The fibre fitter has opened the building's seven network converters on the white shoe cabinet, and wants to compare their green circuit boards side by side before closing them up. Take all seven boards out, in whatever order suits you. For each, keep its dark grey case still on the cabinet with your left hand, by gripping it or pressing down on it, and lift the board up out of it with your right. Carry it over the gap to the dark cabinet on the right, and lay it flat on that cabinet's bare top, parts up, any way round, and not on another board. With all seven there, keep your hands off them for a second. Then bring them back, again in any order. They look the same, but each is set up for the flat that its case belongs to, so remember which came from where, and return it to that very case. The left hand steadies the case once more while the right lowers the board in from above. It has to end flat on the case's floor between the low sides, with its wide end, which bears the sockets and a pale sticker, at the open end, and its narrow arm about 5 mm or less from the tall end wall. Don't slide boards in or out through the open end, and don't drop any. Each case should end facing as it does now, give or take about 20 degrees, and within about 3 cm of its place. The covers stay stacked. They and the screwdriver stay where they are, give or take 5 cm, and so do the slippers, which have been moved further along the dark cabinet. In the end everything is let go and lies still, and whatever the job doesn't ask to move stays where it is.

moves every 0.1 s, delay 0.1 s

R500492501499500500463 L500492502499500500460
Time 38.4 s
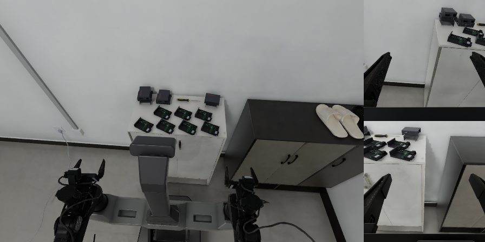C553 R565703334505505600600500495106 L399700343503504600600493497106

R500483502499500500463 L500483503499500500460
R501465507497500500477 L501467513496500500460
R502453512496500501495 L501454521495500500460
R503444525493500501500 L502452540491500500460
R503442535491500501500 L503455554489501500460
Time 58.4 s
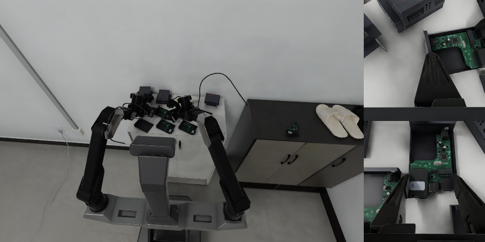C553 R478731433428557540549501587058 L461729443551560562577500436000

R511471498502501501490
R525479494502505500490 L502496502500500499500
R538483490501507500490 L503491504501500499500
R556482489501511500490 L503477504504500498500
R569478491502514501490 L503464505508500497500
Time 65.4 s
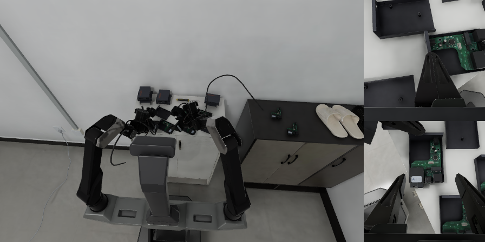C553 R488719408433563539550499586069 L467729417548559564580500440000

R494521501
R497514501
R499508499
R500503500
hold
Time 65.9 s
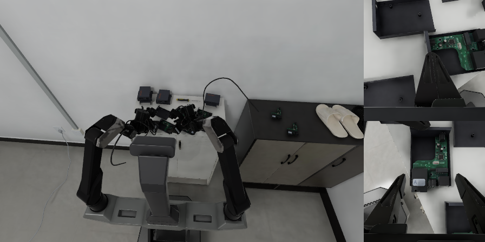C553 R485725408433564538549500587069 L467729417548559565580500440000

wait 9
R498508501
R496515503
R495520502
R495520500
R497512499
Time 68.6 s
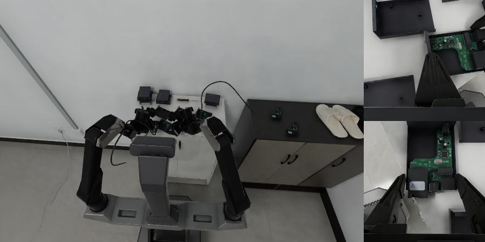C553 R483732409433565537549500587069 L467729417548559565580500440000

R500500500500499500475
R500501500500500500486
R500500501501500500487
R500500500500500500487
R502496500501500501490
R505492500
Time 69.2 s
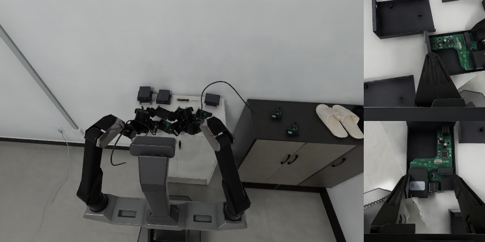C553 R483732409433564538549500587058 L467729417548559565580500440000

R506482498
R507471497500500500490
R508470499
R510474502502502501490
R523483503501506501490 L501496502500500499500
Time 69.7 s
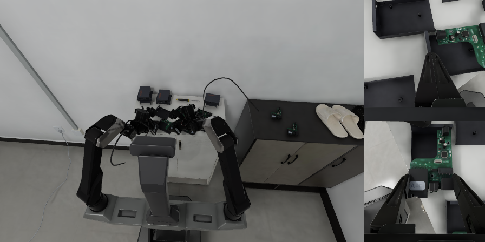C553 R486725407433565537549501587058 L467729417548559565580500440000

R535489503501508500490 L502490504501500499500
R554490504501513500490 L502475505505500497500
R566489505501517500490 L501461505508500495500
R575489505501520501490 L504457508509500494500
R577490505501522501490 L508456514510499494500
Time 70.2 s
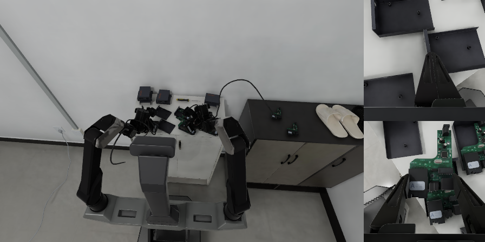C553 R507721409441565548564501577058 L467727416548561564580500440000

R578492505501522500490 L520462523509499495500
R577493505502522500490 L530464532508499494500
R578495505501523500490 L538469540508499494500
R578496504501523500490 L541471543508498494500
R578496504501522500490 L541473543508498494500
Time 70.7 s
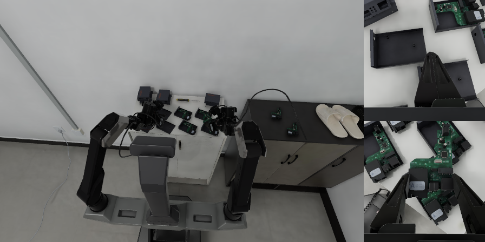C553 R544720411463565566588501548058 L478722426549558565580500440000

R578497503501522500490 L540474542508498494500
R578499503500523500490 L530474534507498495500
R578500503500523500490 L521473525507499495500
R578500504500522500490 L511471516507499495500
R578503503500522500490 L504469511507499494500
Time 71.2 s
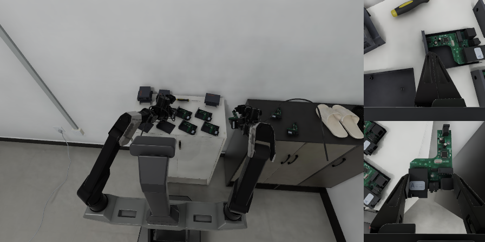C553 R580718413490564576599501513058 L493724439548557566581500441000

R577505503500521500490 L502469508507499495500
R575506502499520500490 L501470508507499495500
R563507502499516500490 L501470508507499495500
R551508501499512500490 L501470508507499495500
R534514502499508500490 L500476506505499496500
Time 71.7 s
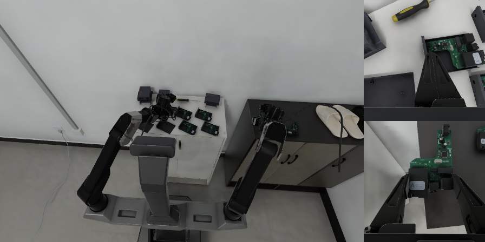C553 R614719415514564576598500482058 L493722440549555568581500441000

R523518503500505500490 L499485504503500498500
R512528504 L499494502
R507535505 L499498502
R502532502
R500525500
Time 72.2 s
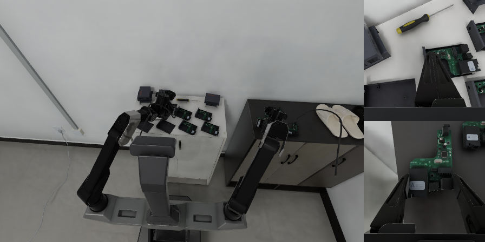C553 R622729418519563575597499476058 L494717441550551570581500442000

R500512500
R501503500
hold
hold
R500500500500500500514 L500507500
